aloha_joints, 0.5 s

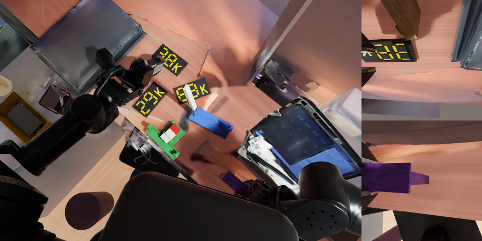R joints -44 -61 81 -142 83 -71 47, 162 -158 92, 8 16 -98, -92 40 -1, 34. L joints 7 36 -21 -102 121 1 24, 470 203 55, 75 -34 -56, 51 -23 83, 21. Camera 154 28 853, 19 6 -98, 31 -95 0
[0.117, 0.635, -0.365, -1.775, 2.104, 0.009, 0.419, 0.20, -0.766, -1.066, 1.415, -2.484, 1.454, -1.246, 0.821, 0.32]

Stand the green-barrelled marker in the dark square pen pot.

[0.210, 0.691, -0.289, -1.971, 2.136, -0.040, 0.515, 0.21, -0.760, -1.061, 1.417, -2.478, 1.443, -1.239, 0.837, 0.52]
